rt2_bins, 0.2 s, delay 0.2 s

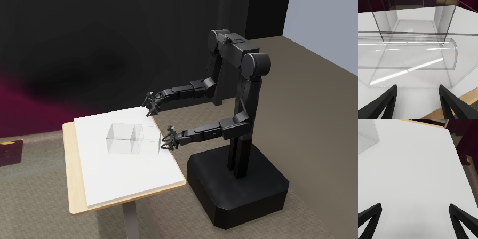R 606 -264 69, 84 -8 -53, -1 -99 14, 99. L 599 56 21, 83 -40 -38, -43 -90 3, 60. Base. Camera 1065 1463 1208, -31 -76 -56, -93 38 0

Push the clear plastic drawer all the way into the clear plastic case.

0 128 128 128 128 128 128 3 141 123 125 128 129 128 103 128 128 128
